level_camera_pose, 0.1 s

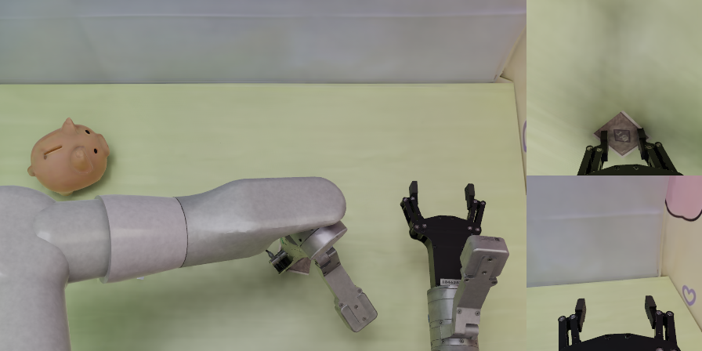R 245 853 243, 4 14 99, 100 1 -4, 70. L 51 1014 186, 0 100 0, -78 0 -63, 34. Camera 1027, 0 95 30, 100 0 0
R561713311504514599600501496070 L513753297500600500422500437034

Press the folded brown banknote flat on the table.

L513754297500600500422500437033
